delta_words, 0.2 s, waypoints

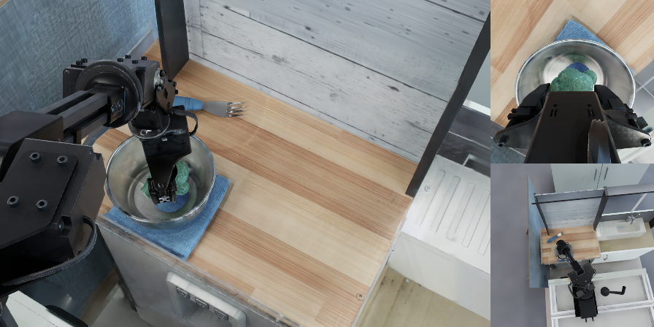R -91 554 334, 0 100 1, 19 1 -98, 47. Camera 606, 0 85 53, 100 0 0

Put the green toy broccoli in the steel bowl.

R down 10 near 1 tipnear 1 close 44
